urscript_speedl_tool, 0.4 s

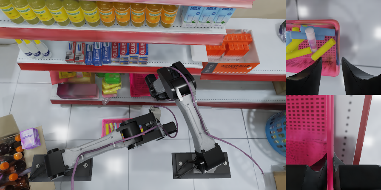R 176 1031 392, 55 79 28, 9 27 -96, 5. L 78 1075 196, -17 83 53, 98 18 2, 34. Camera 1184, 4 94 35, 100 -4 0

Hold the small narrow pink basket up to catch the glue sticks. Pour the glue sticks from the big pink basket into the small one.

speedl(in_tool([0.000, -0.001, 0.003, -0.01, 0.02, 0.00]), a=5) # right
rq_move(255) # right
speedl(in_tool([-0.009, 0.017, 0.022, 0.00, 0.00, 0.01]), a=5) # left
rq_move(157) # left
